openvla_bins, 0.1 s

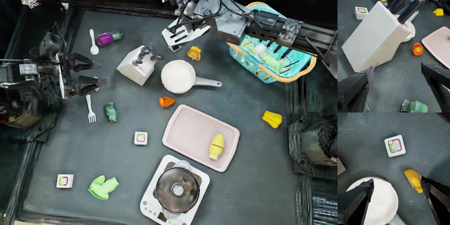R 44 -226 667, -15 -8 99, 88 -47 9, 62. L -198 -112 624, 88 -12 46, 39 74 -54, 62. Camera 699, 1 -26 -96

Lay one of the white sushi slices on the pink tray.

126 125 144 126 126 117 254 128 128 128 128 128 128 255
